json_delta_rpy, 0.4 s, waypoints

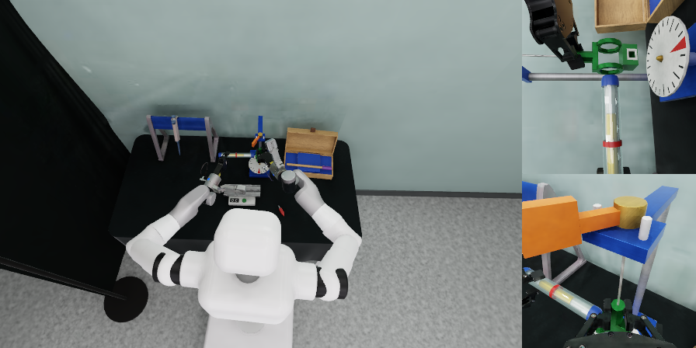R 613 15 198, 79 53 -31, 56 -83 0, 16. L 599 173 151, 96 -27 -10, -11 -1 -99, 24. Camera -157 -39 1333, 49 3 -87, 8 -100 1

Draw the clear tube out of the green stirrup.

{"right": {"position": {"x": -0.5, "y": -0.9, "z": -2.0}, "rotation": {"roll": -0.1, "pitch": 0.6, "yaw": -0.1}, "grip": 0.45}, "left": {"position": {"x": -3.9, "y": -0.3, "z": 0.7}, "rotation": {"roll": 0.0, "pitch": -0.1, "yaw": 0.0}, "grip": 0.07}}
